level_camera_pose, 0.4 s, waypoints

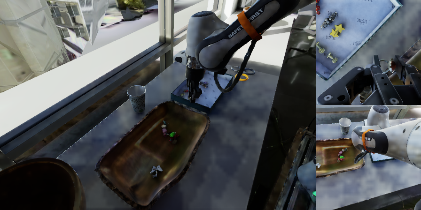R 133 481 594, 0 100 3, 14 3 -99, 29. Camera 574, -3 66 75, 100 4 0
R533620399500600503514503401029

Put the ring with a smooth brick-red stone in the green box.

R543620430500600500458500409000
